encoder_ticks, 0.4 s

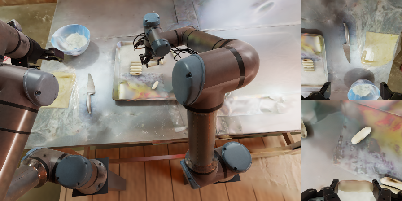R joints 103 -63 94 -120 -90 1, 580 -34 81, 1 0 -100, -22 98 0, 63. L joints 72 -126 113 -102 -81 -14, 373 371 405, 46 2 -89, 1 100 3, 87. Camera -108 19 927, 47 -3 -88, -8 -100 -1
3223,1326,3118,679,1026,2062,63,2864,617,3330,890,1130,1884,87

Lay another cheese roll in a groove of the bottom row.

3309,1437,2964,725,1030,2329,24,2864,617,3330,890,1130,1884,87
